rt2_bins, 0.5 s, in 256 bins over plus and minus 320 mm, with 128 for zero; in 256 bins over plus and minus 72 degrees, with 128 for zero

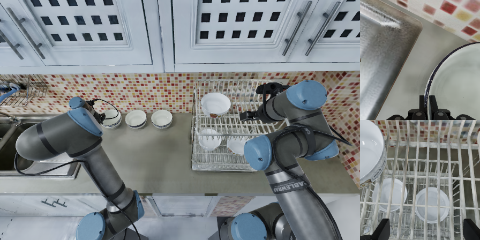R 374 -355 427, 49 2 -87, 3 -100 -1, 88. L 658 530 56, 34 3 -94, 44 -89 13, 7. Camera -80 -60 983, 63 2 -78, 1 -100 -2

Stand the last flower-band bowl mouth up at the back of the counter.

0 128 128 128 128 128 128 0 128 128 127 127 128 128 174
